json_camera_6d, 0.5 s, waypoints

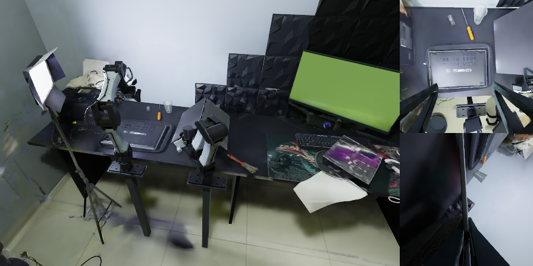R -77 -8 1357, -16 -40 90, -62 -67 -40, 7. L -400 -196 1277, 10 43 89, 98 10 -16, 98. Camera 959, 0 -77 -64
{"right": {"position": [-0.077, -0.008, 1.357], "rotation": [-0.766, 0.627, 0.141, -0.623, -0.670, -0.403], "gripper": 0.007}, "left": {"position": [-0.400, -0.196, 1.277], "rotation": [0.164, -0.895, 0.416, 0.981, 0.105, -0.163], "gripper": 0.098}}

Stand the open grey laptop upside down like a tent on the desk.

{"right": {"position": [-0.079, -0.016, 1.349], "rotation": [-0.819, 0.561, 0.117, -0.550, -0.712, -0.437], "gripper": 0.036}, "left": {"position": [-0.400, -0.196, 1.277], "rotation": [0.170, -0.894, 0.414, 0.980, 0.110, -0.165], "gripper": 0.098}}
